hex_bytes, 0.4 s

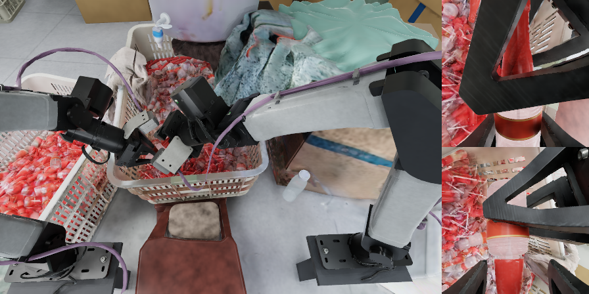R -122 453 328, -70 65 28, -64 -75 15, 47. L -150 479 300, 73 68 6, 39 -34 -86, 29. Camera 912, 3 82 56, 100 -3 0

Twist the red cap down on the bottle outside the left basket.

7F58197EE901B0796776E7FE7FF7FC80E8017FDFFF
